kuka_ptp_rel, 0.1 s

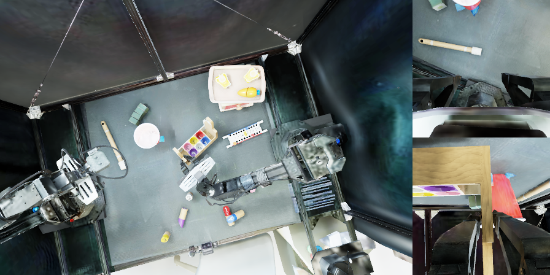R joints 10 15 17 -55 52 -72, 60 0 119, 59 39 -71, -47 88 8, 10. L joints 19 -32 26 2 89 -4, 77 279 253, 5 -9 -99, -92 -39 -1, 60. Camera 41 -83 1002, 9 -3 -100, -25 -97 0

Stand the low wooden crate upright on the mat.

R: PTP_REL {A1 0.38, A2 0.21, A3 1.49, A4 -3.12, A5 -1.16, A6 1.43}
R: GRIP(0.0)
